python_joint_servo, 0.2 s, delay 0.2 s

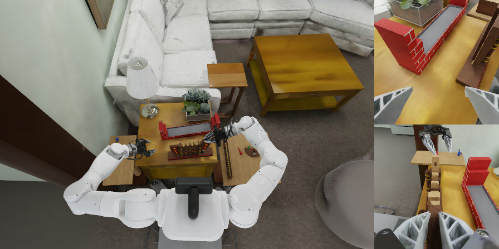R joints -25 -47 4 -56 49 -19 72, 452 -102 214, -9 85 -53, 99 11 0, 14. L joints 67 -14 -35 -89 -50 4 -33, 440 261 150, 45 -58 -68, -79 -62 0, 69. Camera -98 8 1389, 50 1 -87, 0 -100 -1
right.servo_j([-0.441, -0.814, 0.067, -0.977, 0.859, -0.328, 1.260])
right.gripper.move(0.014)
left.servo_j([1.174, -0.237, -0.611, -1.551, -0.869, 0.068, -0.579])
left.gripper.move(0.069)

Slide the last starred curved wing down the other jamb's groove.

right.servo_j([-0.460, -0.817, 0.075, -0.953, 0.883, -0.352, 1.274])
right.gripper.move(0.000)
